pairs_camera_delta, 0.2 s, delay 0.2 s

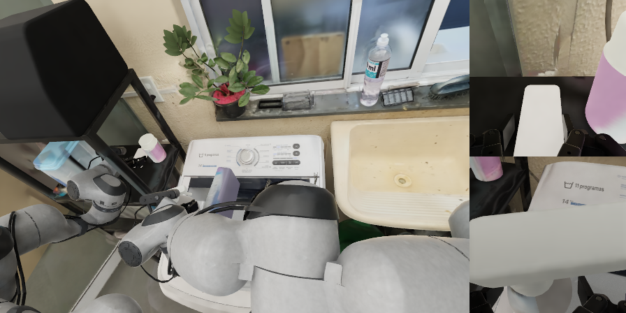R -193 176 918, 16 -16 98, 96 -19 -19, 88. L -442 8 1132, 28 -30 91, 96 0 -29, 61. Camera 998, -23 -61 -76

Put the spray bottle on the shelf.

R: position x=-1 y=-1 z=-3 rotation rx=-0.1 ry=+0.0 rz=+0.1 | L: position x=+0 y=+0 z=+0 grip=-1
